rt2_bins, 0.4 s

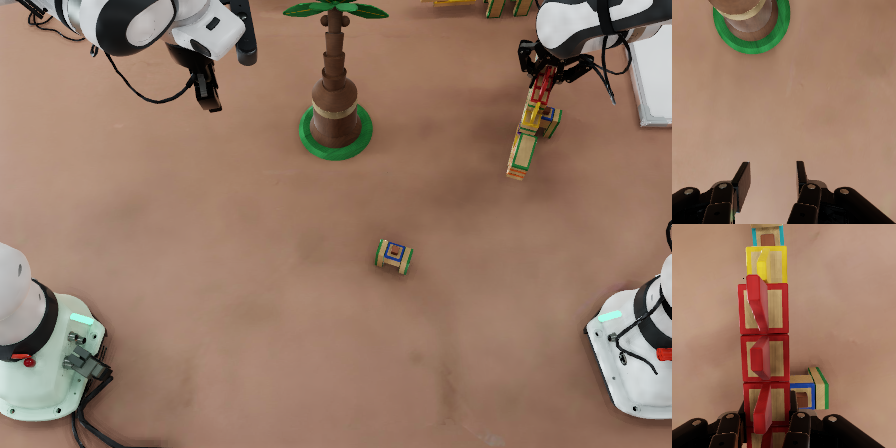R 464 -392 121, -2 0 -100, -32 -95 1, 32. L 337 216 263, 0 0 -100, -98 -20 0, 42. Camera -236 -6 1048, 40 2 -92, 0 -100 -2

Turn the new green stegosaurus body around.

0 128 128 128 128 128 128 255 128 128 128 128 128 128 135
